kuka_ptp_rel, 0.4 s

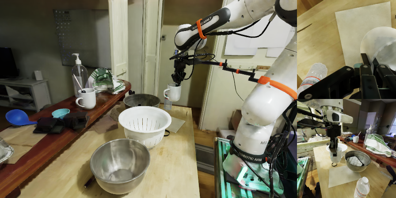R joints -21 -17 -12 -134 -4 116 -10, 373 -252 256, -2 1 -100, 37 93 0, 7. Camera 212 636 512, 35 -86 -37, -92 -39 4

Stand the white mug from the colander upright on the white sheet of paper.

PTP_REL {A1 0.03, A2 0.16, A3 -0.14, A4 0.14, A5 -0.04, A6 -0.17, A7 0.16}
GRIP(0.0)
